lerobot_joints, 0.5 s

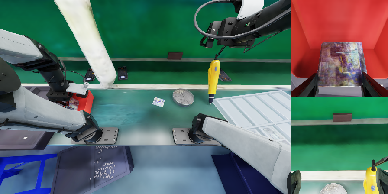R joints -18 52 65 -49 -16 -10, 277 -270 304, 82 2 -57, 2 -100 -2, 98. L joints 36 76 46 -52 -17 114, 160 404 77, -5 31 -95, -97 -22 -2, 57. Camera -87 1 425, 61 0 -80, 0 -100 0
{"right_j1.pos": -17.7, "right_j2.pos": 52.4, "right_j3.pos": 65.0, "right_j4.pos": -48.6, "right_j5.pos": -16.2, "right_j6.pos": -10.1, "right_grip.pos": 100, "left_j1.pos": 35.6, "left_j2.pos": 76.0, "left_j3.pos": 46.3, "left_j4.pos": -52.1, "left_j5.pos": -16.7, "left_j6.pos": 113.8, "left_grip.pos": 58}

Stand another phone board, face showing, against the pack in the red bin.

{"right_j1.pos": -17.7, "right_j2.pos": 52.4, "right_j3.pos": 65.0, "right_j4.pos": -48.6, "right_j5.pos": -16.2, "right_j6.pos": -10.1, "right_grip.pos": 100, "left_j1.pos": 35.2, "left_j2.pos": 76.9, "left_j3.pos": 45.1, "left_j4.pos": -51.7, "left_j5.pos": -17.2, "left_j6.pos": 112.9, "left_grip.pos": 43}
